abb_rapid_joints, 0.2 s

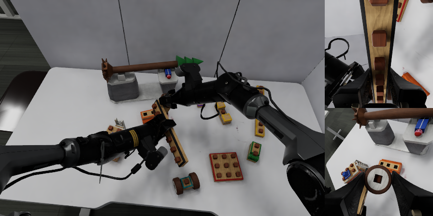R joints 27 114 -86 51 41 -38, 409 13 183, 27 71 -65, 61 -65 -45, 51. L joints -40 94 -41 19 -24 83, 317 4 160, 59 -67 -45, -22 40 -89, 31. Camera 13 -10 697, 57 6 -82, 11 -99 0
T_ROB_R: MoveAbsJ [27.3,114.1,-86.5,50.6,40.8,-38.4], vmax, fine, tool0;
T_ROB_R: g_MoveTo 50.9;
T_ROB_L: MoveAbsJ [-39.5,93.7,-40.6,19.2,-24.2,83.4], vmax, fine, tool0;
T_ROB_L: g_MoveTo 31.0;

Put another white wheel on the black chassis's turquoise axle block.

T_ROB_R: MoveAbsJ [27.1,113.8,-86.2,50.9,40.4,-38.9], vmax, fine, tool0;
T_ROB_R: g_MoveTo 15.6;
T_ROB_L: MoveAbsJ [-39.5,93.6,-40.5,19.2,-24.2,83.4], vmax, fine, tool0;
T_ROB_L: g_MoveTo 0.0;
